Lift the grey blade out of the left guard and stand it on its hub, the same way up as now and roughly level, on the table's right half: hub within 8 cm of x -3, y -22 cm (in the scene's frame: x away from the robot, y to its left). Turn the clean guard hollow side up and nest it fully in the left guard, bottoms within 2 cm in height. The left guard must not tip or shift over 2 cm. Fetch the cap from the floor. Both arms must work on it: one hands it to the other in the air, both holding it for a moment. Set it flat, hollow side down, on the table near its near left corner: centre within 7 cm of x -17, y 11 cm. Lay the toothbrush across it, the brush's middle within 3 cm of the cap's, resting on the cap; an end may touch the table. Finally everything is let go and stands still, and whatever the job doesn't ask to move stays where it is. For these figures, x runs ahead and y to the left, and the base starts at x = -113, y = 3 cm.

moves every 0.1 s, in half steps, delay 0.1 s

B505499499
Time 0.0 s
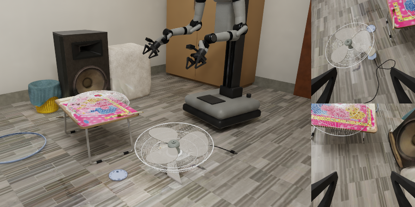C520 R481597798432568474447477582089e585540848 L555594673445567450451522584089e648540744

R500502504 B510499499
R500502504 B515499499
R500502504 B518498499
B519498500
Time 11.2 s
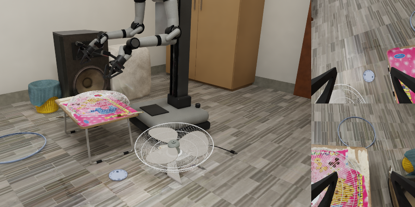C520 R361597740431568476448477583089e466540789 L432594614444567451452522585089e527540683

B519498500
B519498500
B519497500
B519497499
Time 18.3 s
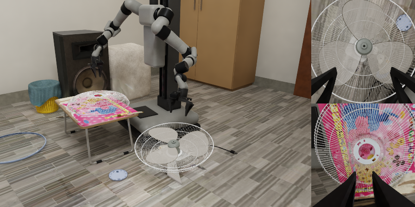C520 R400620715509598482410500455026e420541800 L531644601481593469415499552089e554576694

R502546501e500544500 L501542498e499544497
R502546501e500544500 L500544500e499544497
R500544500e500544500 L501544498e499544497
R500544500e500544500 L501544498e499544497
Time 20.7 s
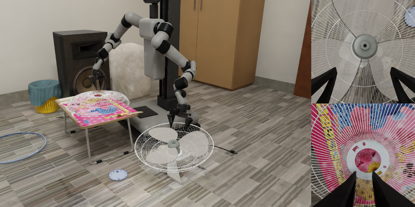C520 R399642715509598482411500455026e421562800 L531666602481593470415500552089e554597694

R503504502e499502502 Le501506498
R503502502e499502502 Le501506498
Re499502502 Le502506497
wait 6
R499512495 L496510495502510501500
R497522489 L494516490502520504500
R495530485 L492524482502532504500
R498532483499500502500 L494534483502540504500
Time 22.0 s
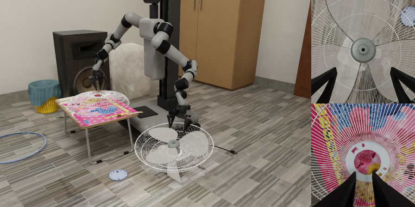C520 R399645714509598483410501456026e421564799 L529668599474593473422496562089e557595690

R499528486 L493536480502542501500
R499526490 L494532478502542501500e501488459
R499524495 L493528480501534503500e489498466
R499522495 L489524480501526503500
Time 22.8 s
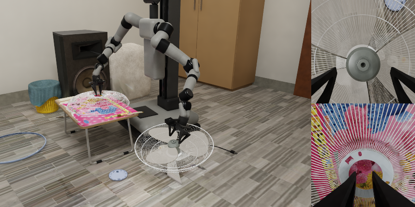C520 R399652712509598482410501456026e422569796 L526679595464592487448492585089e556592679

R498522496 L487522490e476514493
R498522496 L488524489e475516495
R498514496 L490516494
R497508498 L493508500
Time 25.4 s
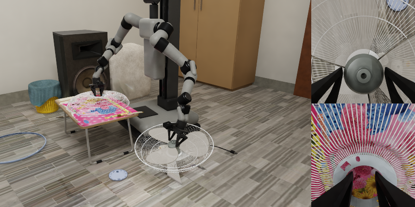C520 R399656711508598482410499456037e423571795 L524684593464592486449493586069e552593676

R500462500501500498519 L497480498
R498448496500500500518 L496460495
R492420493499500502518 L495440493
R491400495499500502518 L498430492497500501490
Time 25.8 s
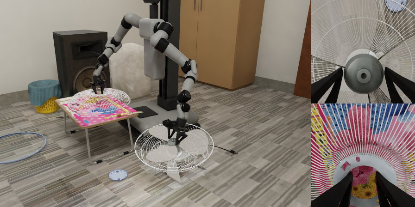C520 R400650712509598483410501456038e422568796 L524679593464592486449493586069e554593678

R486388497496500502518 L492410493494500503490
R479384497494502503518 L489396498493500505490
R449388501485512503518 L487384502493502505490e520500534
R422394504475518504518 L484376504492502507490e512504532
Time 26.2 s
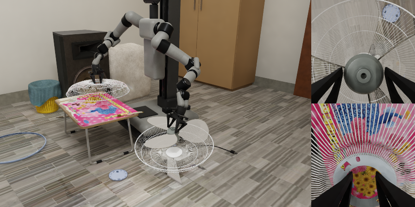C520 R398630712509597478409499458038e419559801 L522659591461590481449496586069e559590682

R404418510465524505518 L457386510491504508490
R409444510460526502518 L432400518493508508490
R417460512459528499518 L396438532497514505490
R418460510459528499518 L376466535499518502490
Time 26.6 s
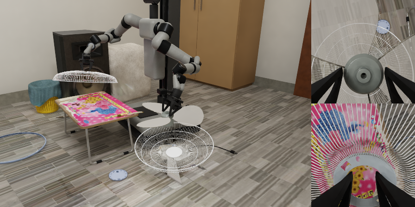C520 R378613713500588453403488478038e422557809 L512637593457587478453499588069e560590685

R413454507458528501518e514512520 L364488535499520502490e465516468
R412450505457528503518e512518511 L365490531497520501490e460516461
R413448503457528503518 L366490529497518501490
R409446501456528505518 L370492529497516501490
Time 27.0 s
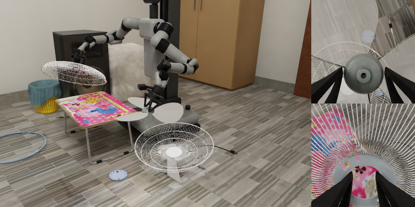C520 R360605715486571431401485504038e425562813 L485635602453587486466497594069e554592679

R415444495454526504518 L367490527495518501490
R415440495452528503518 L366488524495518501490
R410434497451528504518 L366488524496518500490
R408430496452528507518 L368486521496518500490
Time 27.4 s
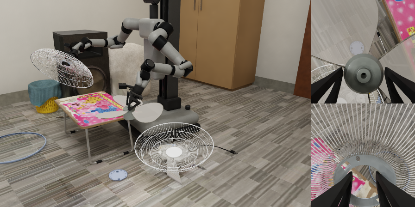C520 R342597717469548418405489529038e428571810 L458636611451587493480496598069e544593669

R405428496453528505518 L371486523495518501490
R404418495452528507518 L369486526495518501490
R399404495450528511518 L370488538496518502490
R402402494452526512518 L372486546498520503490
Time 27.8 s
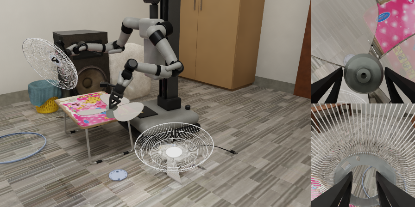C520 R320588720447520418416502554038e426579797 L429637621452588501496497600069e526590658

R413412494458522508518 L378486559498520503490
R425418494465518510518 L380484569495520504490
R455430490476508509518 L389488584495522504490
R480442491486502508518 L397488595497524505490e425484503
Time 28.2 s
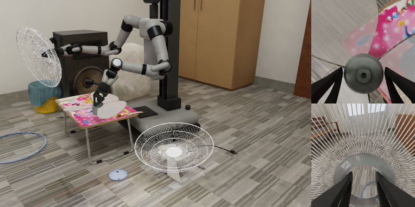C520 R307581720436504423424512564038e422579787 L410637634453588507509497600069e511588656

R492452493493500508518 L411490603500522504490e432488507
R494460494493500508518 L421490609500522504490
R497460494495498509518 L435492622499522502490
R497460494495498509518 L442494628498522503490
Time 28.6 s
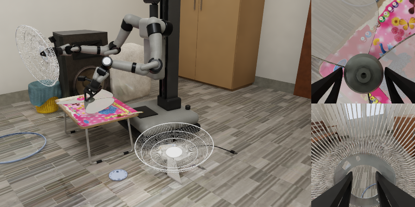C520 R305580720435502424425514564038e421579785 L394638656454587515526498597069e498587659

R497460494496498507518 L453492625498520503490
R496460495496498507518 L464496627499520502490
R498466496496498507518 L468498632500520500490
R499478497497498505518 L468496632499520502490
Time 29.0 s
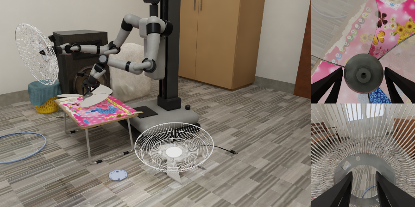C520 R305577720435500424424513564038e421578784 L387638683456587522541498591069e489588666

R502494497499498502518 L466494632499520502490
R502500497500500500518 L467494633499518502490
R501500498500500500518 L468494624500518504490
R501502498500500500518 L471500615501516503490
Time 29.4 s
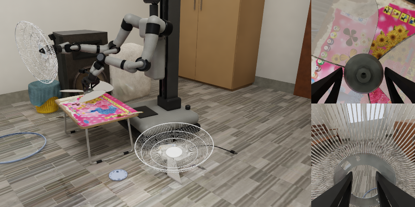C520 R305574719436498423424512564038e421578784 L382639710460587528554498584069e480588676

R500506500501500498518 L479526573499510502490
R500506500501500498518 L486550540499506502490
R500506500501500498518 L494554515
R500506500501500498518 L501552503
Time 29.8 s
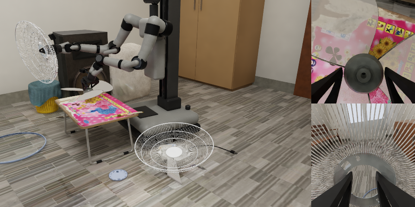C520 R305574720436498423424512564038e421578784 L378645724461587531560499580069e474587683

R500504500500500500518 L500538500
R500504500500500500518 L492524502
R500502500500500500518 L493510500
R500502500500500500518 L499506497
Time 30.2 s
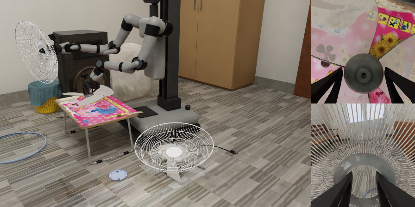C520 R305574720436498423424512564038e421578784 L378652724461587531560499580069e474589685

R500502500500500500518 L502506497
R500502500500500500518 L501504498
R500502500500500500518 L501504498
R500502500500500500518 L502506497
R500502500500500500518 L502504497
R500502500500500500518 L501504498
R500502500500500500518
R500502500500500500518 L500502500500500500521
R500500500500500500518 L501502498500500500521
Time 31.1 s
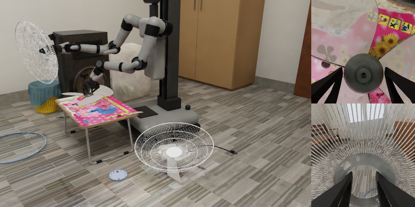C520 R305575719436499423424512564038e421578784 L378652724460587531560499580073e474589686

R500500500500500500518 L501502498500500500516
R500502500500500500518
R500502500500500500518
R500502500500500500518
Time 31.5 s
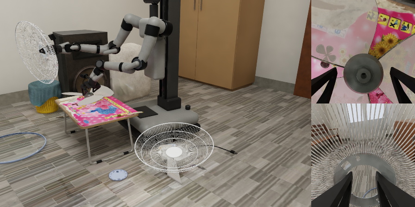C520 R305575719436499423424512564038e421578784 L378653724461587531560499580088e474589685

R500502500500500500518
R500502500500500500518 L498480499
R500500500500500500518 L500458500
R500500500500500500518 L506430485506500501500
R500500500500500500518 L513416468515500502500
R525498496498492508518 L535432430529502502500
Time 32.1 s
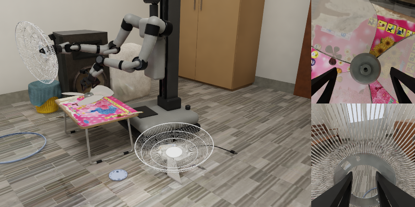C520 R305575720436498423424512564038e422579785 L378639722459584535560496580088e478588679

R552494490497484517518 L550450393538500501500
R580494488497476526518 L560462375543500501500
R592502492496472528518 L563462386546502501500
R601500493496468532518 L555448407547502502496
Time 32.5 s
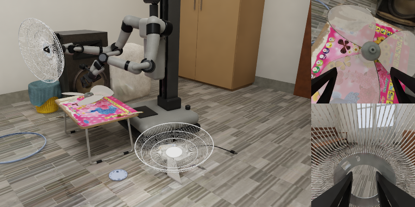C520 R316571716447488416415503553038e426583789 L386628702456571555560477577088e490588666

R603500492496468535518 L546432420549502503500
R604496491495468536517 L529412450553502505488
R605496489496468535518 L517398470553502505490
R605498489496468535518 L499384502550504505482
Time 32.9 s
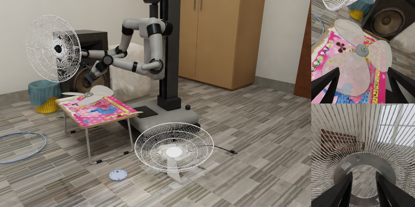C520 R338569714473474407407482532038e433588794 L393612685454546576560453564077e500588658

R606498487496468535518 L485374522550504505487
R606498484496468535517 L474366541549504507480
R608498484496466535517 L470362545547502506486
R610506480498466531517 L469366547542502508482
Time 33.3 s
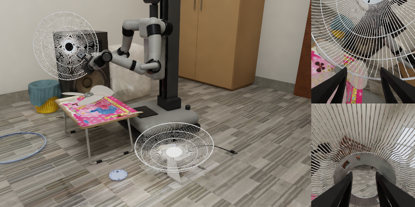C520 R359565711503467406410458512038e437591795 L390589688454516587561435545051e495588661

R597502489495470529517 L473386540535502507490
R579496490493476524517 L480414530527502506489e459500527
R568496490496480519517 L484430523520502505494e468496519
R537500496497490510517 L491466511511500502500
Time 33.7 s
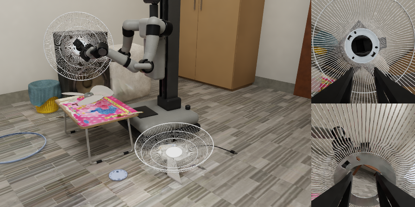C520 R378565708529469410420440494038e438592795 L386567695455494589565429529032e485589668

R512504500499498502517e508510493 L497490505
R499506502498502496517 L502498504
R500508500499500497517
R501510498501500498517
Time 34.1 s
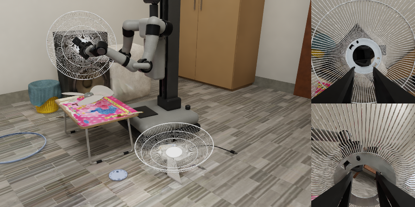C520 R381564708533469411423437493038e439593795 L385564696454492588565429527030e483589670

R498510499502500497517
R498508499502500497517
R498506499499500497517
R500504500498502499517
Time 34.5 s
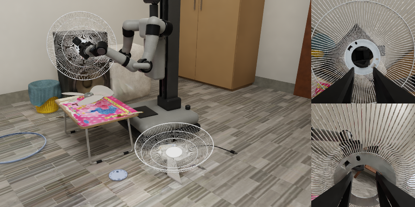C520 R381564708533469411422438492038e439593794 L385564696454492589565429527030e483589670

R500504500500500500517
R500502500500500500517
R500500500500500500517
R500500500500500500517
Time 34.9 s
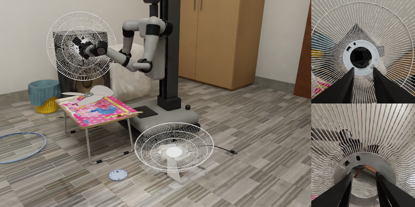C520 R381565708533469411422438493038e440594794 L385564696454492589565429527030e482589670

R500500500500500500517 L487504518
R500500500500500500517 L476504537
R500500500500500500517 L471504550
R500500500500500500517 L471506550
R500500500500500500517 L477508540
